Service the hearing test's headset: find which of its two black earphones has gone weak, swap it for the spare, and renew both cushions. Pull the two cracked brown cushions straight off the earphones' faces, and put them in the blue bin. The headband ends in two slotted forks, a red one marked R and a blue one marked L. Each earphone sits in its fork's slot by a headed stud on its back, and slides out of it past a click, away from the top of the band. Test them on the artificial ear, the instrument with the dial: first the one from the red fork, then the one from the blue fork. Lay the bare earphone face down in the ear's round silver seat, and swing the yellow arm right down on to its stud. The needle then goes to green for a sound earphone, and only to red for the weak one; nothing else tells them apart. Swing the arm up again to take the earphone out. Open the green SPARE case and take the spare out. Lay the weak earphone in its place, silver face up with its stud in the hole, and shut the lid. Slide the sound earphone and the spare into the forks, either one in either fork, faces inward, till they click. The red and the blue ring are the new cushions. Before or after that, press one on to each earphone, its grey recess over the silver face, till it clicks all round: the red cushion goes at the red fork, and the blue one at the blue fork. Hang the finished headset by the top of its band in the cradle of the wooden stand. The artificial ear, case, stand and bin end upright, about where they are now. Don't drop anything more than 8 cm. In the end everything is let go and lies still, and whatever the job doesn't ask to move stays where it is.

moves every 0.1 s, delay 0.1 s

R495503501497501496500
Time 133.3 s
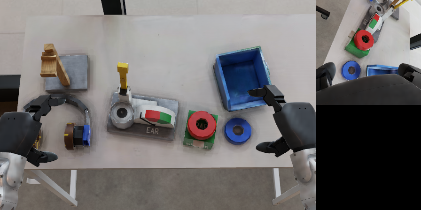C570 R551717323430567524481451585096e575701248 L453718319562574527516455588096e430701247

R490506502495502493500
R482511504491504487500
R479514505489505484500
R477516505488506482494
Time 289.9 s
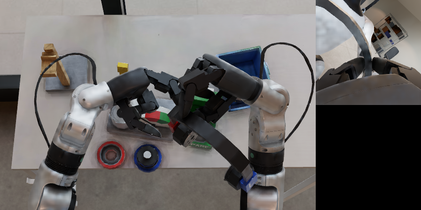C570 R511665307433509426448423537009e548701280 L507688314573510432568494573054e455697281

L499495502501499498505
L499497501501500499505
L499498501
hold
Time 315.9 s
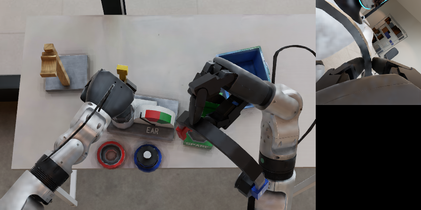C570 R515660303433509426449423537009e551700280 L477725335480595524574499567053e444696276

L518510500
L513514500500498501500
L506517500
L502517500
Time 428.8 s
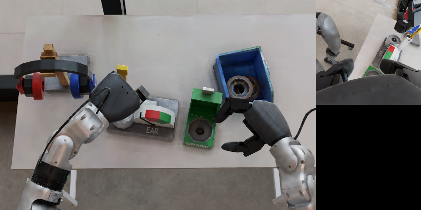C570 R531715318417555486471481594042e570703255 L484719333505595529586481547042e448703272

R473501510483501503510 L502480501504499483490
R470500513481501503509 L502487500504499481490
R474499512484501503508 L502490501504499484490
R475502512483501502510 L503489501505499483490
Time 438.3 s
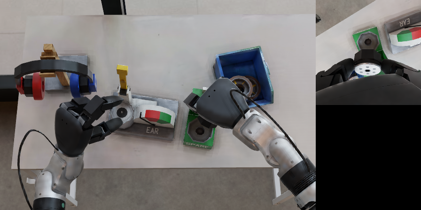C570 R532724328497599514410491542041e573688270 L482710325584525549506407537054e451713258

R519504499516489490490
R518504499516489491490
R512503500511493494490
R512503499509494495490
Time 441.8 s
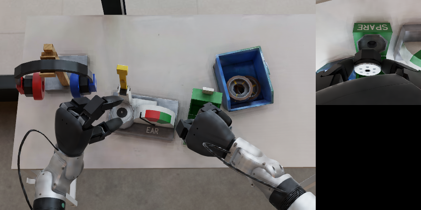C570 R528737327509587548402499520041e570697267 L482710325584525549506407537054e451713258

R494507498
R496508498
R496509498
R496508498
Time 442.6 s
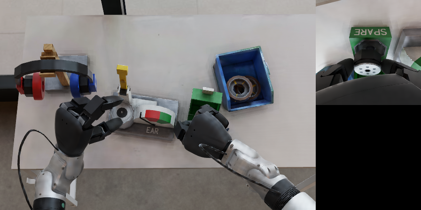C570 R527740327510587548402500521041e569699267 L482710325584525549506407537054e451713258

R495501497
R496501498
R497500499
hold
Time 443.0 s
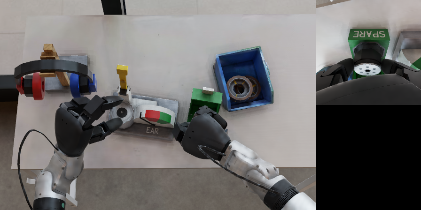C570 R526741326510587548402500519041e568699267 L482710325584525549506407537054e451713258

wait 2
R500501500
R500502500
R500503500
R500504500
R501505500
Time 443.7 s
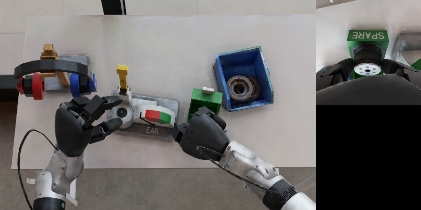C570 R526742326509587548402500519041e568699267 L482710325584525549506407537054e451713258

R501506499
R501507499
R501507499
R501505499
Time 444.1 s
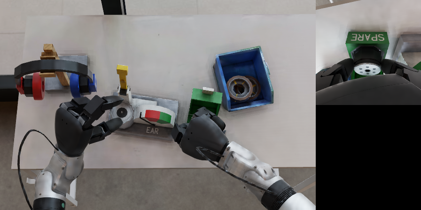C570 R526743326510587548402500519041e567700267 L482710325584525549506407537054e451713258

R501503499
R501502499
R501502499
R501502499
hold
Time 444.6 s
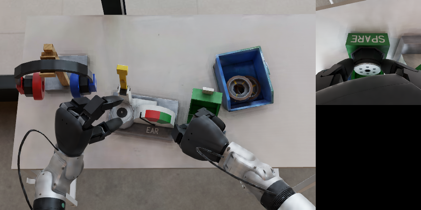C570 R526744326510587548402500519041e567700267 L482710325584525549506407537054e451713258

hold
hold
R500501499500501500517
R500501500500501500517
R500500500500500500512
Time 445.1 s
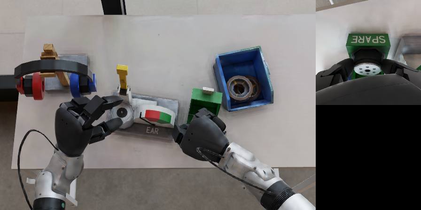C570 R526744326510587548402500520045e567700267 L482710325584525549506407537054e451713258

R500499501501500500509
R500499501501500500507
R501499501500500500506
R500500500500500500506
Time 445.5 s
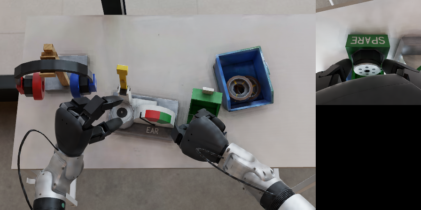C570 R526744326510587548402500520048e567700267 L482710325584525549506407537054e451713258

R500500500500500500506
R500499500500500500505
R500499500500500500505
R500490500500500500505
R500481500500500500505
R500466503500505504505
R499456506499509508505
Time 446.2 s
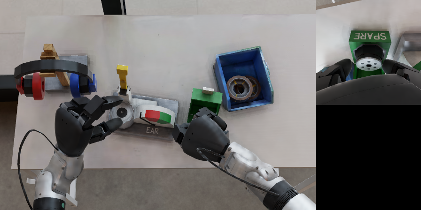C570 R527739326511587548402501521048e569698267 L482710325584525549506407537054e451713258

R499454509499514512505
R500458511499516514505
R501471512499519516505
R504484511499520515505
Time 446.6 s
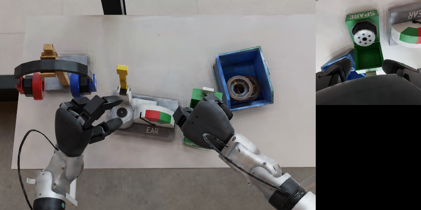C570 R527725330507589545408488538048e570697266 L482710325584525549506407537054e451713258

R504494511499520515500
R504499511499519515500
R505501511499520515500
R506503510499520514500
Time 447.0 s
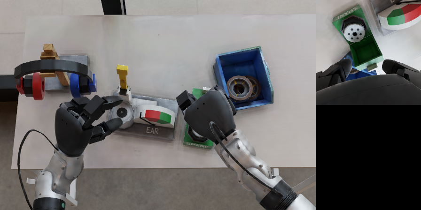C570 R527725333501591542423473558048e567702266 L482710325584525549506407537054e451713258

R506503510499520514500
R506503510499520513500
R506503510499520513500
R507503509499520513500
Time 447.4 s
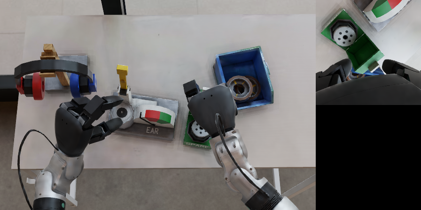C570 R527726336494591541444463575048e561707266 L482710325584525549506407537054e451713258

R507504509499520513500
R507504509499520512500
R506504510499520512500
R505502510500519511500
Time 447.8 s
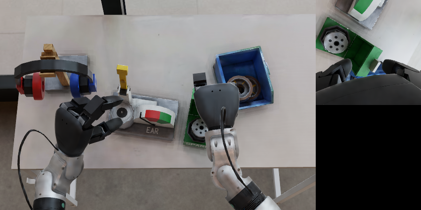C570 R529728339488591540471458586048e554710267 L482710325584525549506407537054e451713258

R504500506501512507500
R504500506501511506500
R502500507500512508500
R501501506500511508500
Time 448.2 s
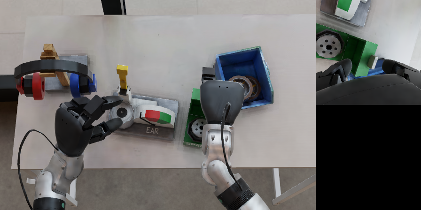C570 R530729342485590541490457590048e548711268 L482710325584525549506407537054e451713258

R502502505500511508500
R500502506500512508500
R498501505500508506500
R499500502500503502500
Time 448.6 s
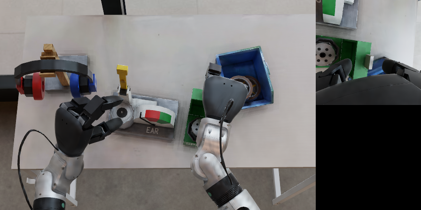C570 R531730343482589543508458590048e543711270 L482710325584525549506407537054e451713258

R498499500
R496498500
R496498500
R495498500
R496498500
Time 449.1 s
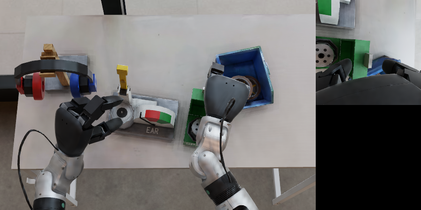C570 R531730343482589543509458590048e542711270 L482710325584525549506407537054e451713258

R497499500
R498499500
hold
hold
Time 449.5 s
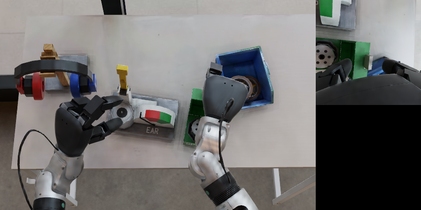C570 R530730343482589543508458590048e542711270 L482710325584525549506407537054e451713258

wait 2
R500507500
R500515499
R498516491501501500500
R497514484502501501500
R495502476506501500500
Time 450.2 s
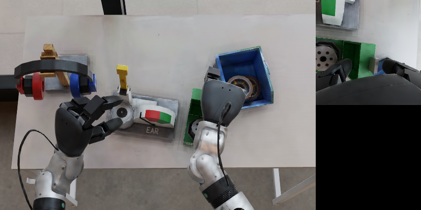C570 R530734341482588544508457590048e542713267 L482710325584525549506407537054e451713258

R493493472508500499500
R492494468509500499500
R491495468511500500500
R491502468511500500500
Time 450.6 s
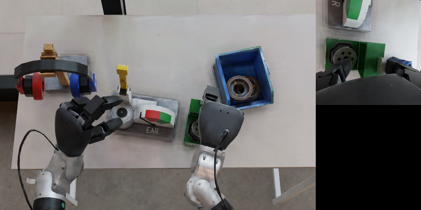C570 R528733330483583553507447585049e542717257 L482710325584525549506407537054e451713258

R491506469511500499500
R492511472510500499500
R492513476510499499500
R493512483507499500500
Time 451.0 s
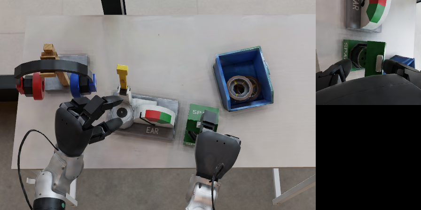C570 R527736320485575564507436577049e541719246 L482710325584525549506407537054e451713258

R494515486504499501500
R495515488503499501500
R496513491e499500494 Le500500500
R497512492500500501500
